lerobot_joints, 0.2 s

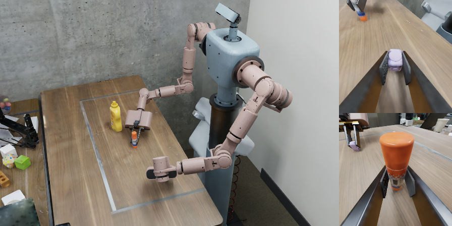R joints -85 93 102 -79 59 71 -88, 512 -94 48, 43 78 -46, 88 -48 0, 27. L joints -122 -85 119 -52 -75 82 97, 435 146 24, -24 -78 -57, -96 28 1, 22. Camera 867 1477 1334, -28 -78 -56, -94 34 0
{"right_j1.pos": -85.1, "right_j2.pos": 93.4, "right_j3.pos": 101.8, "right_j4.pos": -79.2, "right_j5.pos": 59.2, "right_j6.pos": 71.4, "right_j7.pos": -87.9, "right_grip.pos": 33, "left_j1.pos": -122.4, "left_j2.pos": -84.8, "left_j3.pos": 118.5, "left_j4.pos": -52.0, "left_j5.pos": -74.8, "left_j6.pos": 82.5, "left_j7.pos": 96.6, "left_grip.pos": 27}

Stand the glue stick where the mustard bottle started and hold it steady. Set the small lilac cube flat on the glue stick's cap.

{"right_j1.pos": -85.1, "right_j2.pos": 93.4, "right_j3.pos": 101.8, "right_j4.pos": -79.2, "right_j5.pos": 59.2, "right_j6.pos": 71.4, "right_j7.pos": -87.9, "right_grip.pos": 27, "left_j1.pos": -122.3, "left_j2.pos": -84.8, "left_j3.pos": 118.5, "left_j4.pos": -52.4, "left_j5.pos": -74.8, "left_j6.pos": 82.4, "left_j7.pos": 96.4, "left_grip.pos": 14}
